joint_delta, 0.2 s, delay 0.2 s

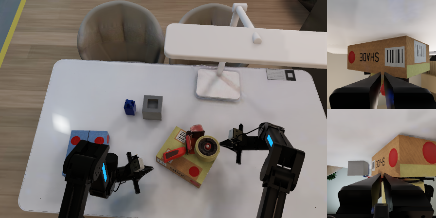R joints -19 166 122 -58 -58 -106, 475 -258 81, 16 85 -50, -98 19 1, 0. L joints -10 157 54 68 56 31, 361 42 72, 28 -89 -35, 95 30 0, 0. Camera 67 -26 1104, 49 2 -87, 3 -100 -1

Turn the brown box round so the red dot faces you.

R529488427602497548501 L451530581483463451500
